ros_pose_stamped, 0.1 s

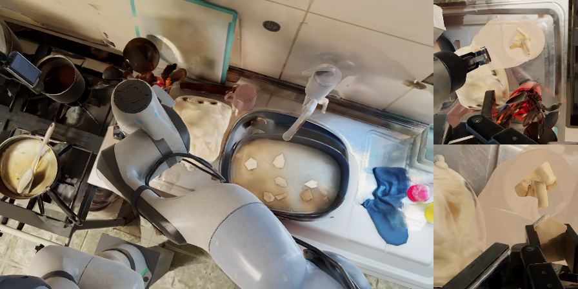R 355 260 396, -3 13 -99, -34 93 14, 23. L 332 434 694, -10 -24 -97, 0 97 -24, 88. Camera 186 -1 1368, 22 7 -97, 30 -95 0
right_pose: {position: {x: 0.3550, y: 0.2598, z: 0.3956}, orientation: {x: 0.172, y: -0.983, z: -0.069, w: 0.004}}
right_gripper: {position: 0.0233}
left_pose: {position: {x: 0.3320, y: 0.4341, z: 0.6943}, orientation: {x: -0.007, y: -0.992, z: 0.119, w: 0.048}}
left_gripper: {position: 0.0880}

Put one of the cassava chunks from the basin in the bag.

right_pose: {position: {x: 0.3522, y: 0.2749, z: 0.4007}, orientation: {x: 0.173, y: -0.983, z: -0.065, w: 0.014}}
right_gripper: {position: 0.0004}
left_pose: {position: {x: 0.3320, y: 0.4342, z: 0.6943}, orientation: {x: -0.006, y: -0.992, z: 0.119, w: 0.049}}
